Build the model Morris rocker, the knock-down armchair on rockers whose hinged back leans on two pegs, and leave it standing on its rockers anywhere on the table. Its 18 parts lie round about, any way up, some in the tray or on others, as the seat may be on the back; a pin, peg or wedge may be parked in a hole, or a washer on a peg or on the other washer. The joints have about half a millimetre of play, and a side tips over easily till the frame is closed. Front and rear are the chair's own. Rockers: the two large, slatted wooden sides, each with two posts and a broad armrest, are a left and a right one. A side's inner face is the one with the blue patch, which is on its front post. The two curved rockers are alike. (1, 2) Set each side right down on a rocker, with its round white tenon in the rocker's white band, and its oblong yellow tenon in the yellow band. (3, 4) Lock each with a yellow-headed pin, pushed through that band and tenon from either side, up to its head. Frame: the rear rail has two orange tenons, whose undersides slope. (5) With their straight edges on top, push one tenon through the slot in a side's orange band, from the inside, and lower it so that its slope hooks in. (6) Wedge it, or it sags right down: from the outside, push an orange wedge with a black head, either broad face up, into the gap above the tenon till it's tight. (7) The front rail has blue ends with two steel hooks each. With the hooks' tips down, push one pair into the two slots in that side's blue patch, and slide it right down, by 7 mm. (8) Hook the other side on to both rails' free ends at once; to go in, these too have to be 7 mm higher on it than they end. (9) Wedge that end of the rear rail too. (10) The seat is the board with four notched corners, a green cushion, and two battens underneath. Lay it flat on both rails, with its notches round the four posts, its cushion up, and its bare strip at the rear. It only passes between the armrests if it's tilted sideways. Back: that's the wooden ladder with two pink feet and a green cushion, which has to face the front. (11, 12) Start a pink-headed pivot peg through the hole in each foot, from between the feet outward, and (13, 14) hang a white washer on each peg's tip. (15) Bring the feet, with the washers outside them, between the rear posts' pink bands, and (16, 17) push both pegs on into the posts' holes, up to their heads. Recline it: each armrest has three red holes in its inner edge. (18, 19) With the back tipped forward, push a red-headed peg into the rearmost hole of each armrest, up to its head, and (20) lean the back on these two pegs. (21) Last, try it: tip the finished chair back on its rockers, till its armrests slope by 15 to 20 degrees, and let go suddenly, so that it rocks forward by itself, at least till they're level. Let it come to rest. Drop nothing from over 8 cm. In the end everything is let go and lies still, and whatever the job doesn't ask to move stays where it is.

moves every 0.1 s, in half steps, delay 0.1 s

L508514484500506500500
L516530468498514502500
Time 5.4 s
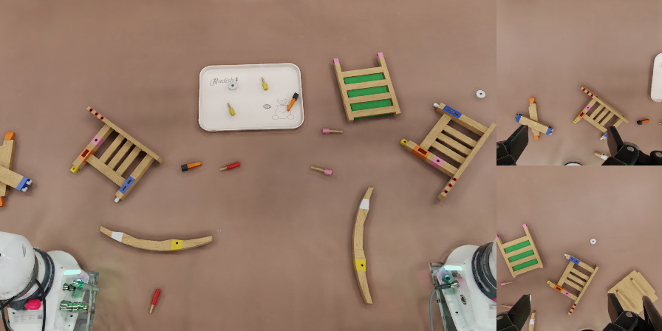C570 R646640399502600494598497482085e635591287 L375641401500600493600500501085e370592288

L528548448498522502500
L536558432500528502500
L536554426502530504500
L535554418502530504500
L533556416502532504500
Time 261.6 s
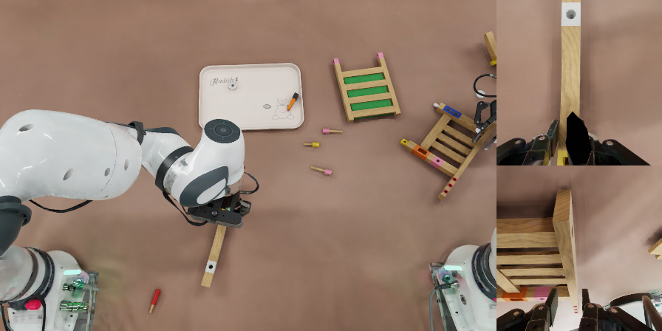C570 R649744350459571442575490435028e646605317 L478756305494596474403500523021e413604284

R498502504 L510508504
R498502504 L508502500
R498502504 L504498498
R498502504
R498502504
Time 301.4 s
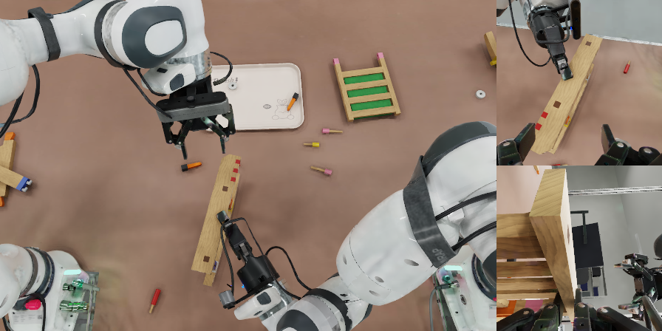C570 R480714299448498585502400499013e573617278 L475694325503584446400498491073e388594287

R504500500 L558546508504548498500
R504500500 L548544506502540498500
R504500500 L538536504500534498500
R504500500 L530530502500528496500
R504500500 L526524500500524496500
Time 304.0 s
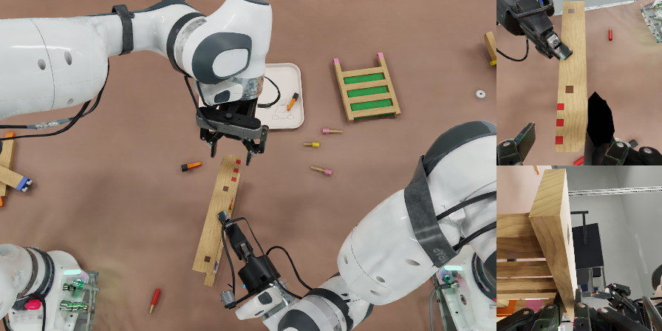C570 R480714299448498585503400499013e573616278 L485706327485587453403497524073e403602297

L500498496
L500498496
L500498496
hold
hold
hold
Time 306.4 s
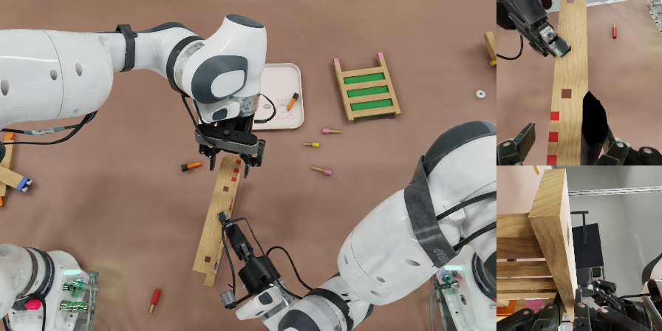C570 R481714299448498585502400499013e573616278 L484716323486587452403497523073e403602297

L498502490
L498500490
L498500492
L498498496
hold
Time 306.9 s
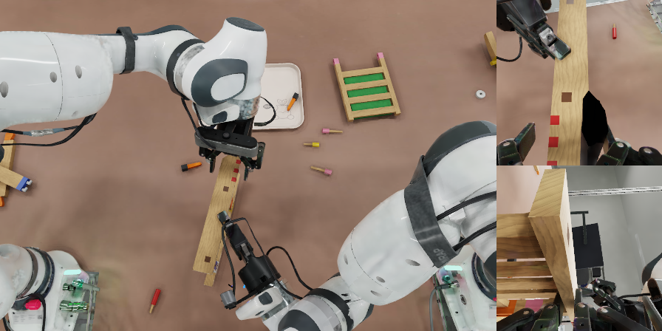C570 R481714299448498585502400499013e573616278 L483716321486587452403497524073e403602296

hold
hold
hold
hold
L500502502500498500460
L500502502500498500460
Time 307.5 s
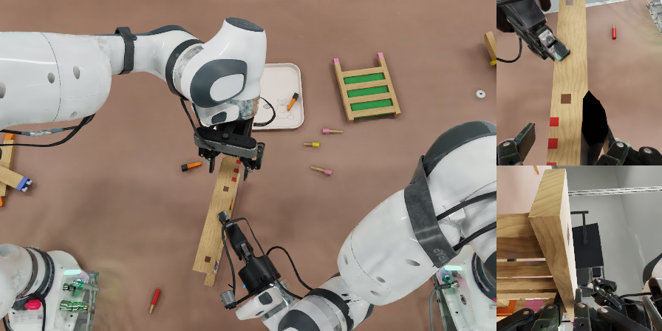C570 R481714299448498585502400499013e573616278 L483716321486587452403497524073e403602296

L500502502500498500460
L500500502500498500460
L500500502500498500460
L500500502500498500460
L500500502500498500460
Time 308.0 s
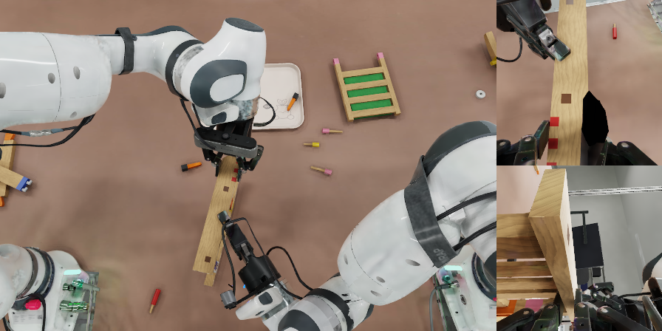C570 R481714299448498585503400499013e573616278 L483716321486587452403498524044e403602296

L500500502500498500460
hold
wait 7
R500500500500500500518
R500500500500500500518
R500500500500500500518
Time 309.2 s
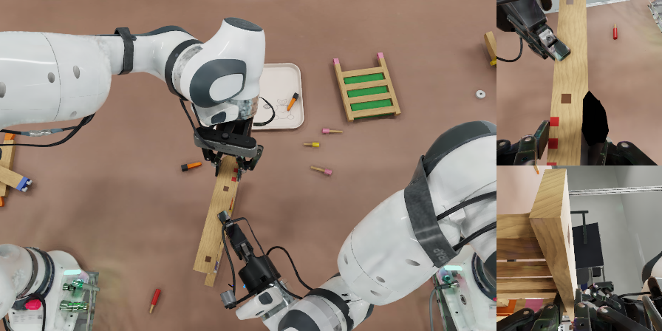C570 R481714299448498585502400499020e573616278 L483716321487587452403498523044e403602296

R498500498500498500510
hold
R496498498
R496498498
R496498498
R496498498
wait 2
R498498496
R500498494
R504498488
R508498484
R514500476
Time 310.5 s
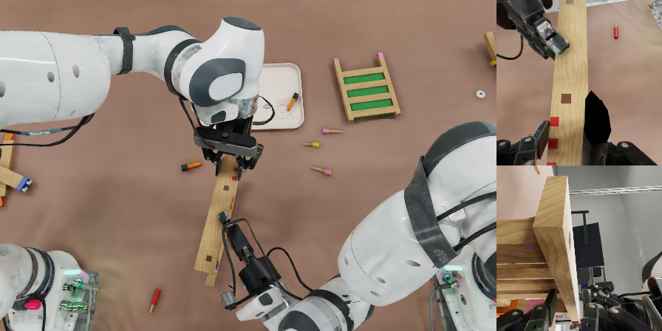C570 R481714298448499585502400500030e573616278 L484716322487587452403498522044e402602296

R522500470
R528500464
R532500464
R532500468
R530500474
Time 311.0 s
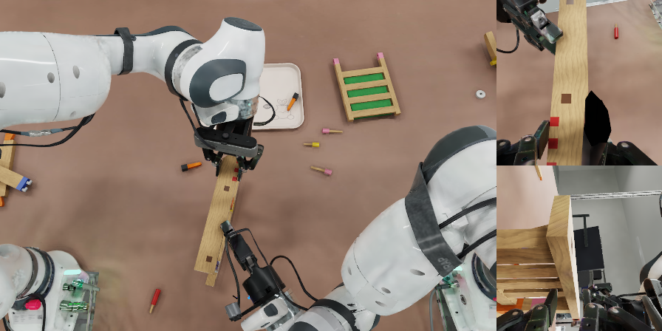C570 R483714292446499584502400499030e573616277 L484716321487587452403498523044e402601296

R526500486
R524502490
R524502490
R524500488
R526500484
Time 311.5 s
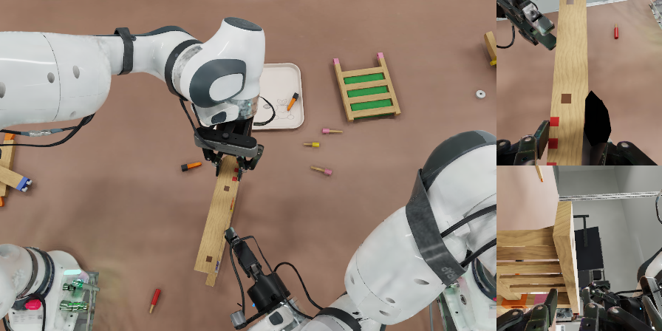C570 R485714289446499584502400499030e573616275 L484716321487587452403498523044e403601296

R524500486
R520502490
R518502496
R516502500
R516502502
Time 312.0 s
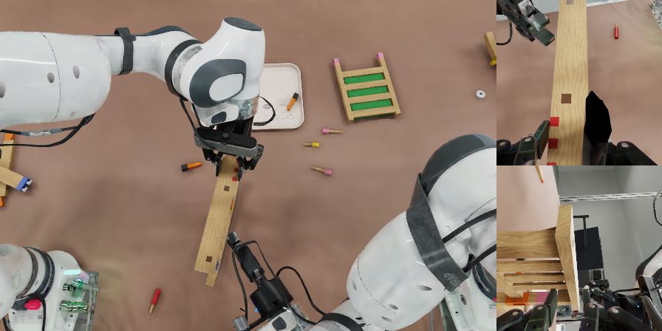C570 R486714287446498584502400499030e573616274 L484716321487587452403498523044e403601296

R516502502
R512500500
R508500498
hold
hold
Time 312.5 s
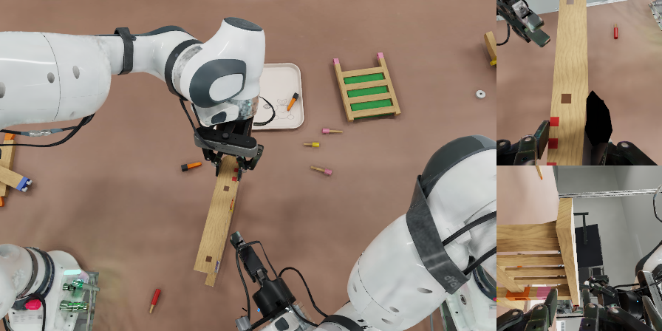C570 R488714287447498585502400499030e573616274 L484716321487587452403498523044e402601296

hold
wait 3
R506476502500502498500 L498500500
R512454500498502496500
R518424498496502496500 L496500500
R522396496494500494500 L494500500498502498490
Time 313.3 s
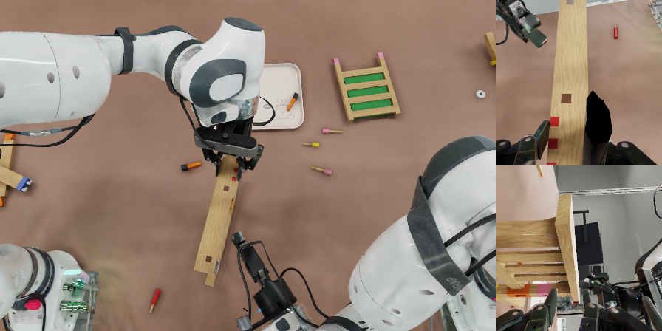C570 R489713287450499586503400500030e576613273 L483716321487587452403498523044e402601296

R524386498494498492500 L494500500
R526380508494496488500 L494500500
R528380516494496486500 L492500502498502496490
R530382520494498486500 L492500502
R524410516496496488500 L492500502
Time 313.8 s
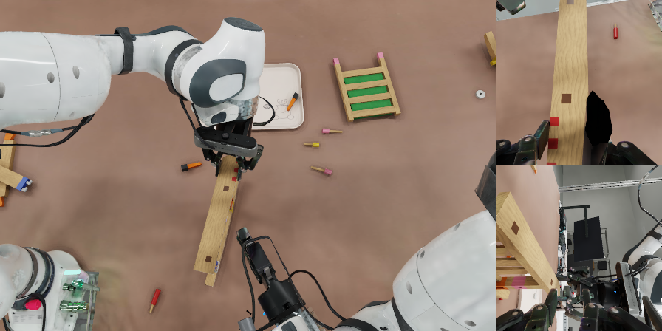C570 R493695287452506587500400507030e591601270 L483716321487587452403498523044e402601296

R520412524496496488500 L492500502
R520414530492498486500 L492500502498502494490
R520406540490500484500 L492502502498502494490
R514416532494498488500 L496500502498500494490
R516410536494496488500 L500500500
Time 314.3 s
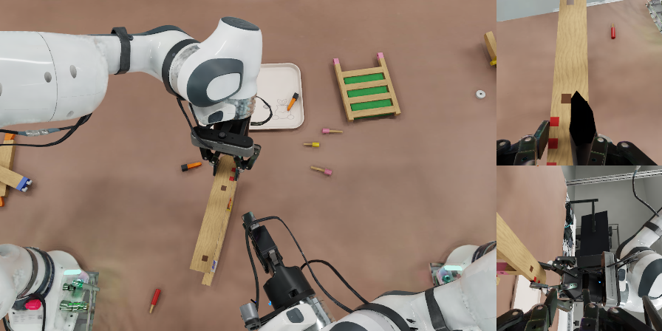C570 R496682292455515588495401514030e610593264 L481716322487587452403498524044e402601296

R520412542490498486500 L508500498
R520408552486500484500 L512500496
R516418544492498488500 L512500496
R516414544492496490512 L512500496
R518416546488498488512 L510500498
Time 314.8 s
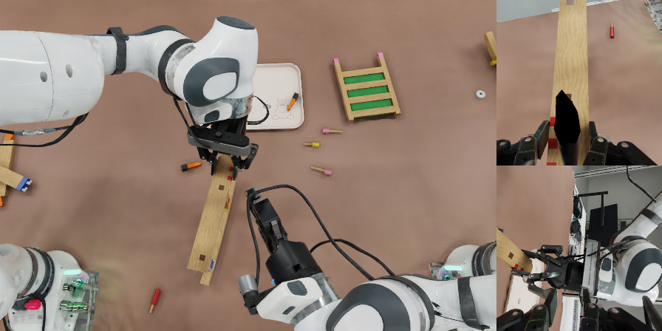C570 R498670299458525587490403523030e627590258 L481716322488587452403500524044e401600295

R520414552484498486512 L508500498
R514424542488496488500 L506500498
R512416542488496490500
R514414542484496490500
R514408548480498488500
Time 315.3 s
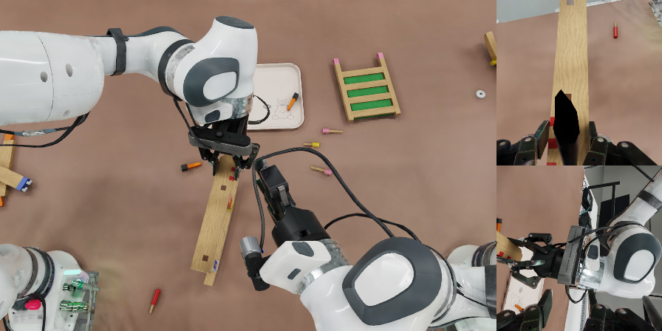C570 R503661308463538585485408535042e638590255 L482716322489587452403501523044e401600295

R506420536486494492500
R508420540484494492500
R514428544478496492500
R516432548476496490500
R520434560470496492500
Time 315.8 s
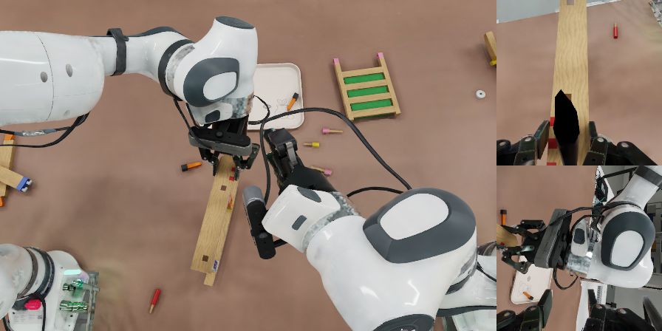C570 R507651318469553579483415550042e644591255 L482716321489587452403501523044e401600295

R526444566464496494500
R518456552472494496500
R522464554470496498500
R528474556466496500500
R536476560458496504500
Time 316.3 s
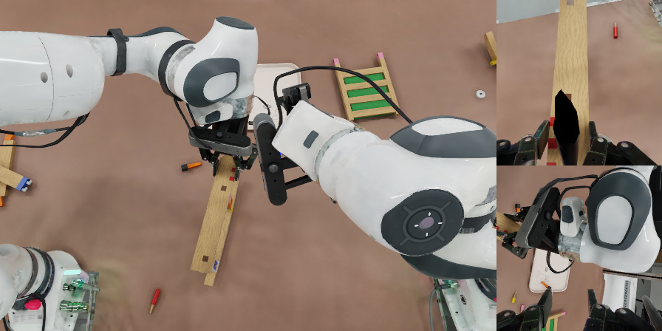C570 R514649329474572565483431570042e648591260 L482716321489587452403501523044e401600295

R542474568456498508500
R544470566456498514500
R546470562458498516500 Le496502510
R546478556458498520500 Le496502510
R548486552460498524500
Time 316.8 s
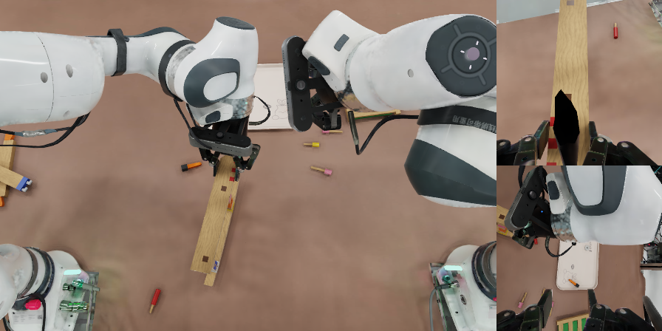C570 R523650341471587539491457590042e652591265 L483715320489587451403501524044e401601295

R546508546466496526500 L496504508
R544528540472496526500 L494504510
R534532528480494524500 L494504510
R530546518486494522500 L496504508
R526552514490494522500 L496502506
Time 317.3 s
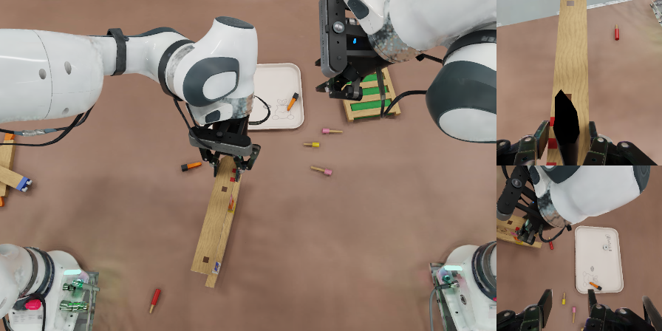C570 R531658349462590520499478597042e656592270 L482716321490586450403502523044e400601296

R526560514492494524500 L498502504
R520538510496492520500
R522540510496492520500
R520542510498494522500
R522552514496494524500 L498500504
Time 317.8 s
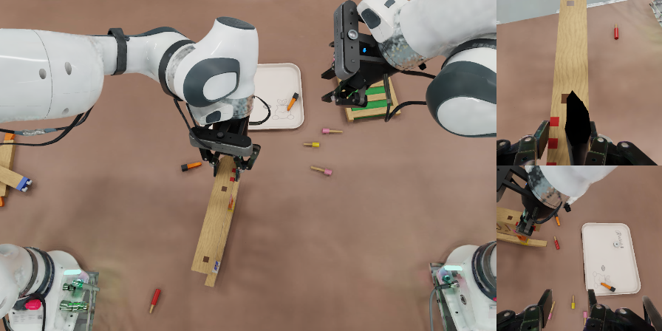C570 R535672351455588513502487599042e659593273 L482716321489587451403501523044e400601296

R518536512500494522500 L498500504
R518538512500492522500 L498500504
R516540512500494522500
R518550514500494524500
R514534512502494520500
